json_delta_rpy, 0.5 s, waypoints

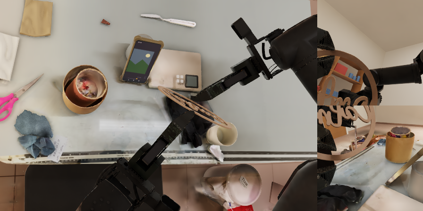R 287 -179 130, -44 74 -51, 25 -44 -86, 30. L 228 -78 280, 68 -54 50, 20 -52 -83, 11. Camera 150 200 866, 15 -34 -93, -5 -94 33

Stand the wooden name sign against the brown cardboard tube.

{"right": {"position": {"x": 28.1, "y": -25.0, "z": 21.3}, "rotation": {"roll": -0.1, "pitch": 0.0, "yaw": 0.0}, "grip": 0.33}, "left": {"position": {"x": 0.0, "y": 0.0, "z": 0.2}, "rotation": {"roll": -0.1, "pitch": -0.1, "yaw": 0.0}, "grip": 0.00}}
